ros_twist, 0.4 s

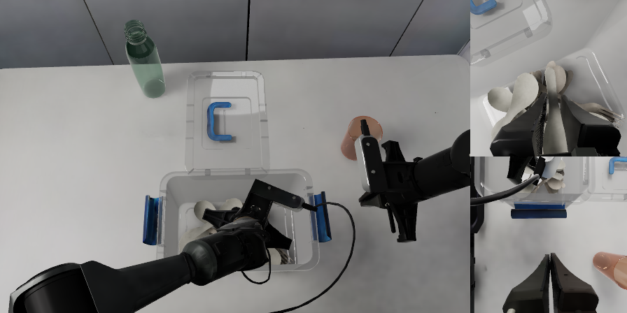R 242 -233 165, 4 38 -92, 100 -3 3, 0. L 240 -25 58, 37 -7 -93, -36 -93 -7, 16. Camera 45 10 834, 40 -2 -92, -5 -100 0

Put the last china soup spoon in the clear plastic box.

right_twist: {linear: {x: 0.001, y: 0.000, z: 0.001}, angular: {x: 0.00, y: 0.00, z: 0.00}}
right_gripper: {position: 0.000}
left_twist: {linear: {x: -0.001, y: 0.000, z: 0.000}, angular: {x: 0.00, y: 0.00, z: 0.00}}
left_gripper: {position: 0.000}
